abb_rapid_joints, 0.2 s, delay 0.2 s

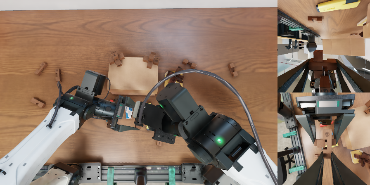R joints 42 71 60 -53 -16 -31, 187 -29 198, 15 48 -87, 97 -26 2, 17. L joints -23 86 46 -31 68 -110, 192 10 166, -22 -90 -37, 97 -24 0, 61. Camera 145 4 705, 25 1 -97, 0 -100 -1
T_ROB_R: MoveAbsJ [41.6,70.8,59.9,-53.3,-15.9,-31.0], vmax, fine, tool0;
T_ROB_R: g_MoveTo 17.5;
T_ROB_L: MoveAbsJ [-23.3,86.4,45.5,-31.3,68.5,-109.8], vmax, fine, tool0;
T_ROB_L: g_MoveTo 60.7;

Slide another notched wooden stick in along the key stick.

T_ROB_R: MoveAbsJ [43.1,71.3,59.3,-53.4,-15.2,-29.7], vmax, fine, tool0;
T_ROB_R: g_MoveTo 0.0;
T_ROB_L: g_MoveTo 20.3;
